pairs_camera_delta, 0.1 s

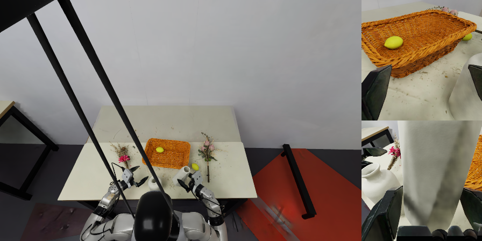R 12 308 882, -74 -36 57, 68 -33 66, 59. L -218 293 914, 70 -39 59, 70 52 -48, 80. Camera 1014, 2 -64 -76

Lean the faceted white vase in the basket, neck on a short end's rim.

R: position x=+4 y=-24 z=-16 rotation rx=-0.9 ry=-3.4 rz=+6.5 grip=-14 | L: position x=-9 y=+13 z=-17 rotation rx=+1.6 ry=+1.2 rz=+3.6 grip=+1
